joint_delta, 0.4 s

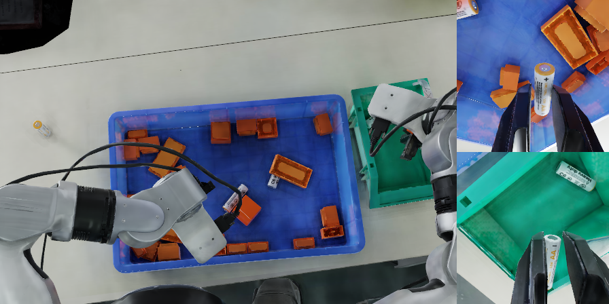R joints -62 -79 50 26 8 27 78, 300 -334 87, 14 7 -99, 86 -50 9, 14. L joints -106 35 -96 -25 -6 42 -72, 230 24 77, 15 11 -98, -53 85 1, 14. Camera 75 -42 932, 26 -2 -97, -9 -100 0

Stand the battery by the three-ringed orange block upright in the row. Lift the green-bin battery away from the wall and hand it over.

R477481497491501507530486 L499501499498496500502486
